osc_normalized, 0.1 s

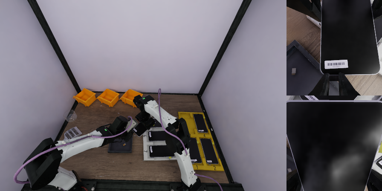R 352 -60 104, -1 -1 -100, -71 -70 1, 76. L 299 23 108, 46 -49 -74, -72 -69 0, 11. Camera -83 -48 859, 69 0 -73, 2 -100 1

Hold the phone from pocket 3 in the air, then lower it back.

[0.007, -0.011, 0.000, -0.012, -0.014, -0.010, 0.20, -0.005, 0.006, -0.011, 0.017, 0.008, 0.008, 1.00]
